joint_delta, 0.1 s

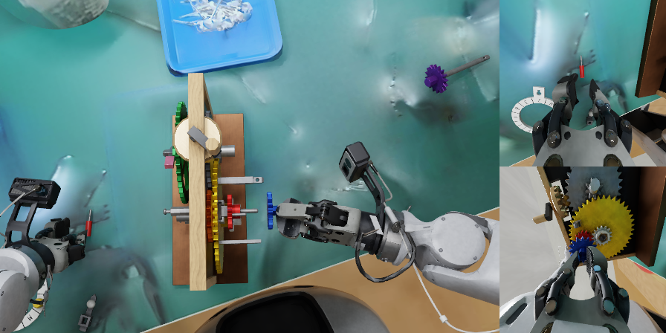R joints -84 -32 35 -106 45 -26 15, 286 -62 174, 50 86 -6, -22 6 -97, 13. L joints 47 -24 -16 -101 14 10 -34, 360 279 59, 30 -26 -92, -38 -92 14, 19. Camera 233 5 946, 17 -5 -98, -30 -96 0

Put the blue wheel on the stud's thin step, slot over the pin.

R503488498499495505491487 L500500500500500500500501
